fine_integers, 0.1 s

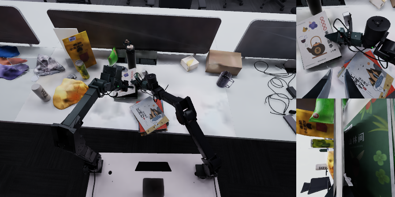R 548 156 70, 45 84 -31, 2 -36 -93, 4. L 400 167 232, 61 -34 -72, -30 -93 19, 22. Camera -166 26 978, 54 1 -84, 3 -100 1
54753,15589,6957,-18910,2919,-4560,360,40037,16710,23168,26518,-3204,10066,2235

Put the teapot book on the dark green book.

54753,15589,6957,-18910,2919,-4560,1757,40040,16702,23161,26524,-3227,10076,2169
